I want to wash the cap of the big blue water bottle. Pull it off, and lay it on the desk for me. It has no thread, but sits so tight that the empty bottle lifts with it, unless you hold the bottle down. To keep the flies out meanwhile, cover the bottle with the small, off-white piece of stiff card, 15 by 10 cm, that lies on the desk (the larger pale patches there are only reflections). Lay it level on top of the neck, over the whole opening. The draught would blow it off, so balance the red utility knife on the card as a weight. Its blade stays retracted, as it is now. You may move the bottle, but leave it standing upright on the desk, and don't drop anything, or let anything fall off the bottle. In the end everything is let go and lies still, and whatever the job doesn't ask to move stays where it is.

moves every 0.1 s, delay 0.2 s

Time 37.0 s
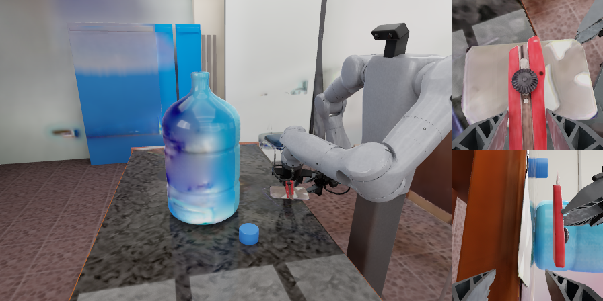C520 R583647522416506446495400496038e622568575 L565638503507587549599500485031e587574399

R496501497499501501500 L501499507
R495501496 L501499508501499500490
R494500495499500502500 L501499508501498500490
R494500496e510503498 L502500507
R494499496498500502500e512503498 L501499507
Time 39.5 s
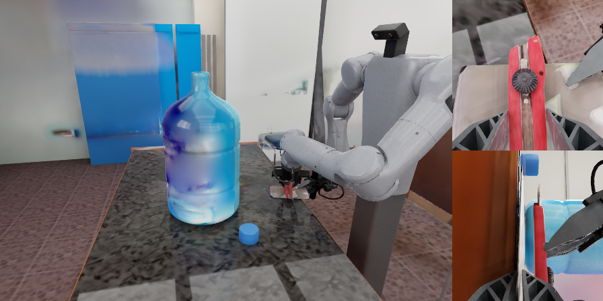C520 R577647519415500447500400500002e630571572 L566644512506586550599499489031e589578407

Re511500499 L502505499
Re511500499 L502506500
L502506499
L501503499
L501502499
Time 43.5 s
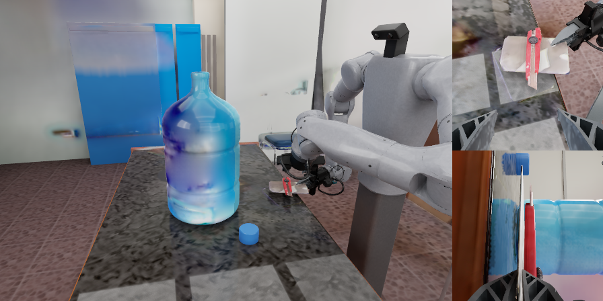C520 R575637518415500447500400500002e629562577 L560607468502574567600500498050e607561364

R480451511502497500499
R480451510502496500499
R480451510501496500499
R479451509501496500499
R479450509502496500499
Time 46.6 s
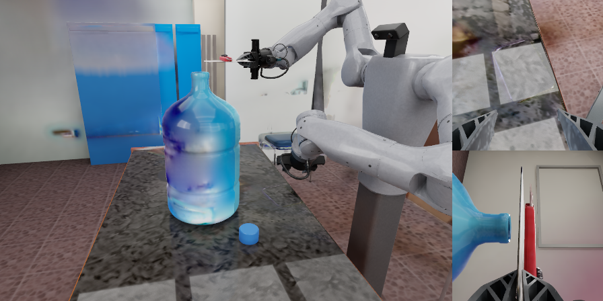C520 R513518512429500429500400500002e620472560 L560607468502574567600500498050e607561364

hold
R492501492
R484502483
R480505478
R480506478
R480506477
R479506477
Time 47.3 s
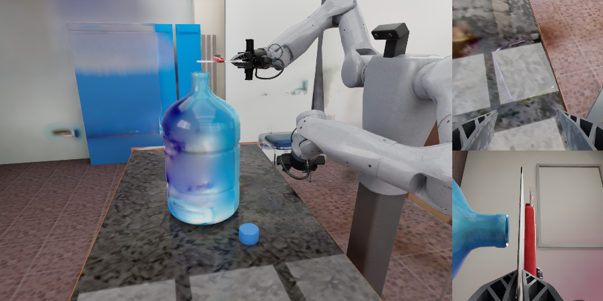C520 R505519504429500429500400500002e613472559 L560607468502574567600500498050e607561364

R481506479
R484506483
R488504487
R490504490
R492504491
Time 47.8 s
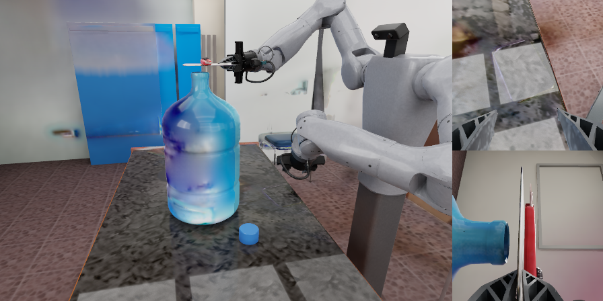C520 R497520495429500429500400500002e603473556 L560607468502574567600500498050e607561364

R494504494
R496505496e494504502
R496505497
R497505497
R498504498
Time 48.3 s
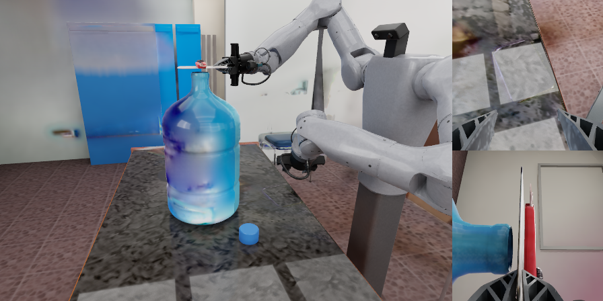C520 R493522492429500429500400500002e599474555 L560607468502574567600500498050e607561364

R499504499
R499505500
R499504500
hold
hold
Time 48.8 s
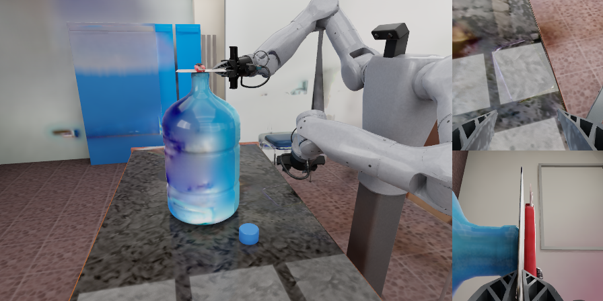C520 R492525491429500429500400500002e597475555 L560607468502574567600500498050e607561364

hold
hold
R500500500500500501531
R500500500500500500531
R500501500500500500521
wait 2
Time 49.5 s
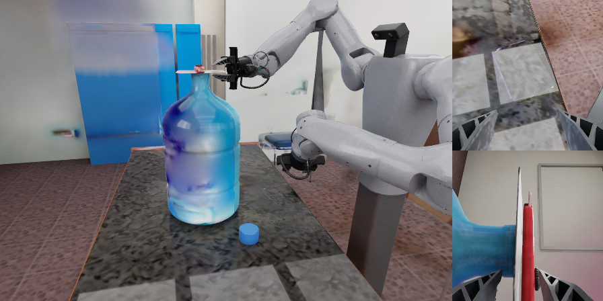C520 R492525491429500429500400500031e597476556 L560607468502574567600500498050e607561364

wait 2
R511500511
R522500521
R515498517
R515495516
R522494521
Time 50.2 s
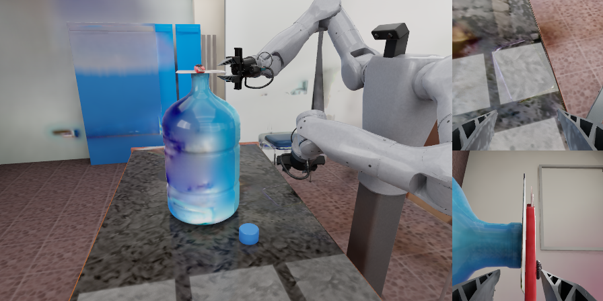C520 R497525496429500429500400500031e603475558 L560607468502574567600500498050e607561364

R524493526
R524476526
R524462526
R520458522
R517464518
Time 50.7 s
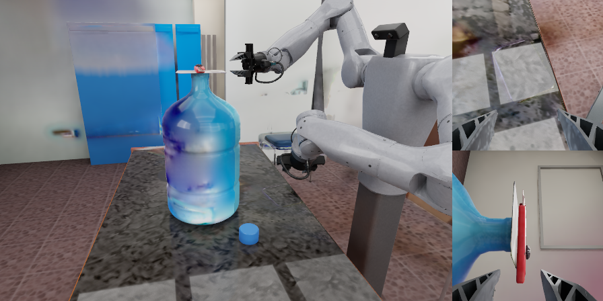C520 R508520506430500429499400501031e614473561 L560607468502574567600500498050e607561364

R509480510e522497497
R503492504e510501501
R500498502
hold
hold
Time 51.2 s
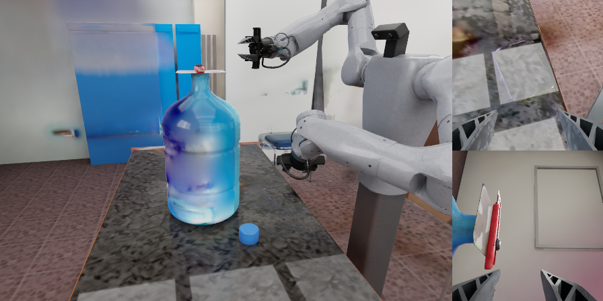C520 R514508512430500429501400500031e627470558 L560607468502574567600500498050e607561364

hold
hold
hold
hold
hold
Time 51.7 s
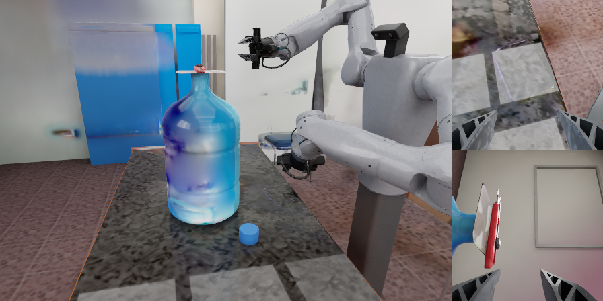C520 R514508512429500429501400500031e627470558 L560607468502574567600500498050e607561364

hold
hold
hold
hold
hold
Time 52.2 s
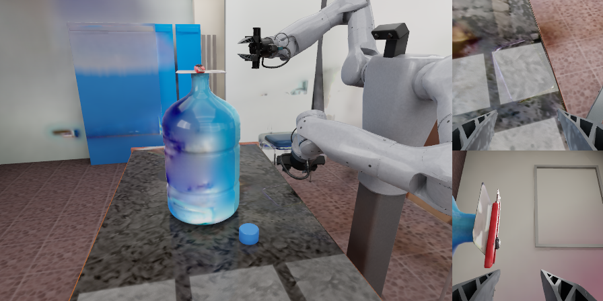C520 R513508512429500429501400500031e627470558 L560607468502574567600500498050e607561364

hold
hold
hold
hold
hold
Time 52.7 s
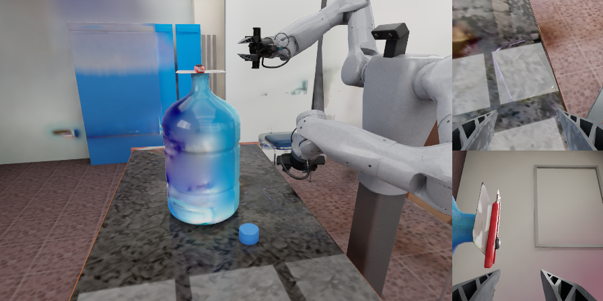C520 R513508512429500429501400500031e627470558 L560607468502574567600500498050e607561364

done
